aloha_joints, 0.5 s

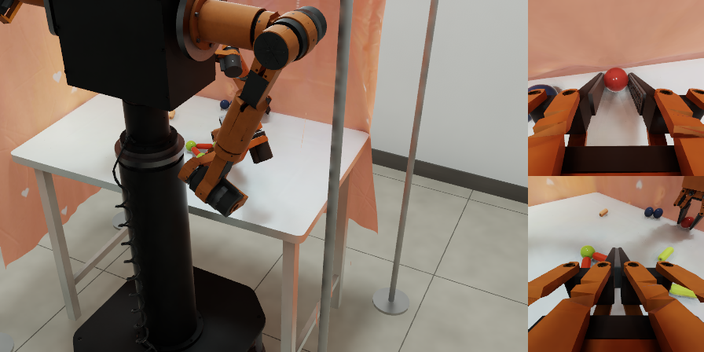R joints 88 -114 -85 -78 37 50 -83, 400 66 67, 53 67 -52, 79 -62 0, 0. L joints -125 -110 138 -36 13 52 -54, 699 70 22, 54 -5 -84, -8 -100 0, 34. Camera -1054 -867 1056, 74 39 -55, 47 -88 0
[-2.175, -1.919, 2.415, -0.636, 0.221, 0.900, -0.942, 0.47, 1.541, -1.981, -1.479, -1.368, 0.646, 0.878, -1.447, 0.00]

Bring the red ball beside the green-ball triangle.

[-2.152, -1.895, 2.421, -0.762, 0.208, 0.991, -0.917, 0.39, 1.541, -1.981, -1.479, -1.368, 0.646, 0.878, -1.447, 0.00]
